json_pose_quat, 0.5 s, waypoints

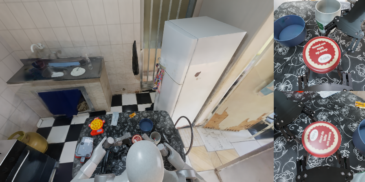R 355 -3 105, 48 63 -61, 81 -59 2, 71. L 369 86 106, 24 -75 -62, -96 -29 -2, 71. Camera -72 37 1257, 70 -2 -71, -4 -100 -2
{"right": {"position": [0.355, -0.003, 0.105], "rotation": [0.193, -0.799, -0.408, -0.398], "gripper": 0.071}, "left": {"position": [0.369, 0.086, 0.106], "rotation": [0.253, 0.720, -0.540, 0.356], "gripper": 0.071}}

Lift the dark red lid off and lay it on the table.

{"right": {"position": [0.350, 0.005, 0.027], "rotation": [0.201, -0.799, -0.408, -0.394]}, "left": {"position": [0.362, 0.085, 0.027], "rotation": [0.262, 0.719, -0.539, 0.352], "gripper": 0.070}}
